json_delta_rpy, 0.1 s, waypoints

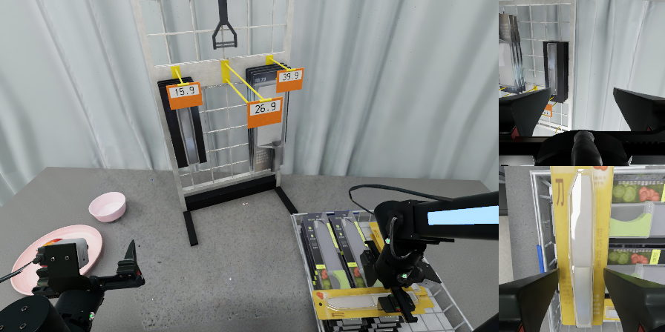R 210 -284 131, -1 2 -100, 100 -1 -1, 51. L 248 254 299, 99 -1 -10, 0 100 -6, 86. Camera -57 3 709, 80 -4 -60, -6 -100 -1

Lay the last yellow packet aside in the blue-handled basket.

{"right": {"position": {"x": 2.3, "y": -1.6, "z": 1.2}, "rotation": {"roll": -0.8, "pitch": 0.0, "yaw": -0.6}}, "left": {"position": {"x": 0.0, "y": 0.0, "z": 0.1}}}
